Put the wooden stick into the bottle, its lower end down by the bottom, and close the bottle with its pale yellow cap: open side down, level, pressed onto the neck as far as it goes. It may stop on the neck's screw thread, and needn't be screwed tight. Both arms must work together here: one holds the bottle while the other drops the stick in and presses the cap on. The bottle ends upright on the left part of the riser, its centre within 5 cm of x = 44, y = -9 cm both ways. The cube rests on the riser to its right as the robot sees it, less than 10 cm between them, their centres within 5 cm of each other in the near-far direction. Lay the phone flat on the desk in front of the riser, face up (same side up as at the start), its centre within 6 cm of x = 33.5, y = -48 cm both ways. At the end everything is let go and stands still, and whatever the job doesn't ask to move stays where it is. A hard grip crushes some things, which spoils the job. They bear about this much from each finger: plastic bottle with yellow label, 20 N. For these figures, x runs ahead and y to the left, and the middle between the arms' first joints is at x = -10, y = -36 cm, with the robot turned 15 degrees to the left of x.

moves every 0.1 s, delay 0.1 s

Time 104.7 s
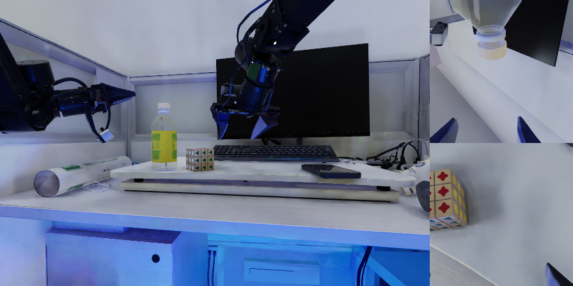C501 R510504390477576561594502533087 L445477391586480547452501588046

R530507490494507498500
R538507489493509498500
R526505493495507499500
R525507493495506499500
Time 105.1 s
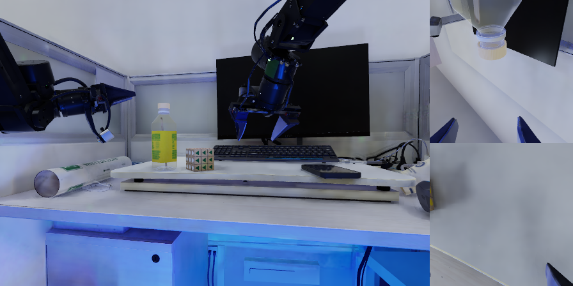C501 R522505388484579559597502524087 L445477391586480547452501588046

R529511490494507499500
R538512489492510499500
R526508493494507499500
R524508492494507499500
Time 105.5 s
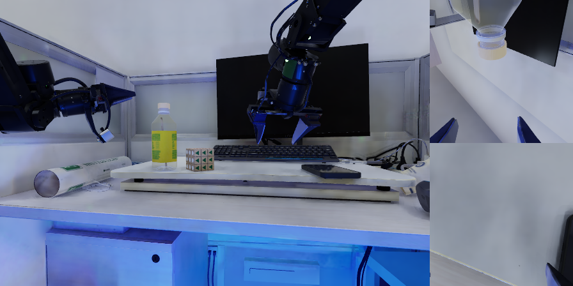C501 R533507385490583555599502514087 L445477391586480547452501588046

R529510490494508499500
R539512489493510498500
R527509492494507498500
R522508492494506499500
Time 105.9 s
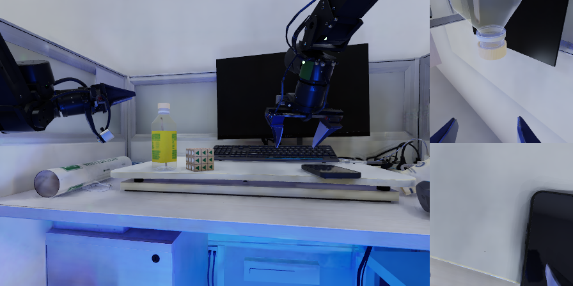C501 R544509383496586551600502504087 L445477391586480547452501588046

R521509491494506499500
R525509492495507499500
R522508492495506499500
R517506493496504499500
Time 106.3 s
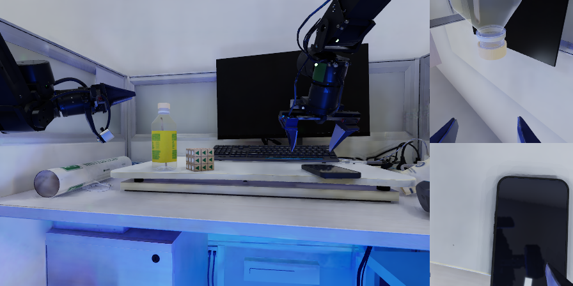C501 R552511381500588547600501497087 L445477391586480547452501588046

R511505494496503499500
R509505495497503499500
R509505495497502499500
R510505495497502499500
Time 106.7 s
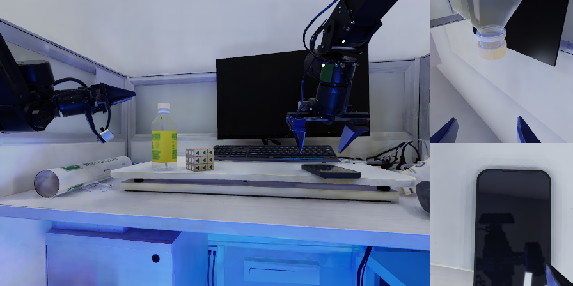C501 R556512380502589545600501493087 L445477391586480547452501588046

R510506495497503499500
R509506494496502499500
R509505495497502499500
R506505496497502499500
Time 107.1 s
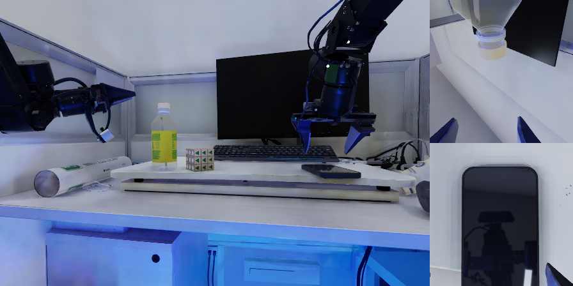C501 R559513379504590543600501490087 L445477391586480547452501588046

R503504497
R501504497
R501504497
R502504498
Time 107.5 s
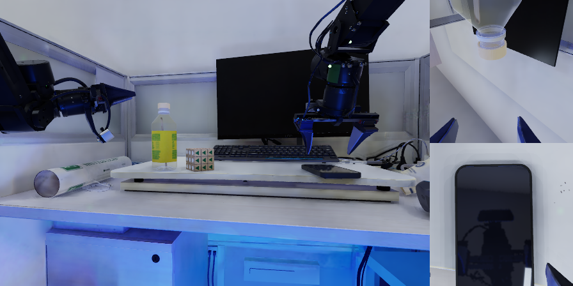C501 R560513379504590542599500489087 L445477391586480547452501588046

R502504498
R501503498
R500503499
R500502499
hold
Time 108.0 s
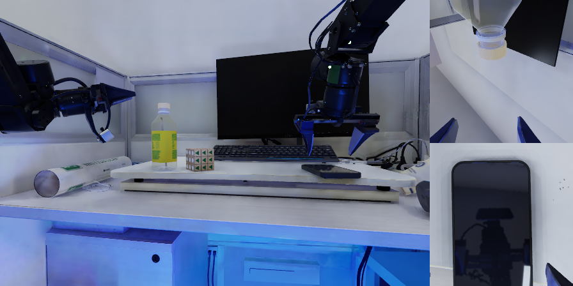C501 R560514378505591541599500489087 L445477391586480547452501588046

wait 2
R501505502
R501510504
R501514506
R502514507
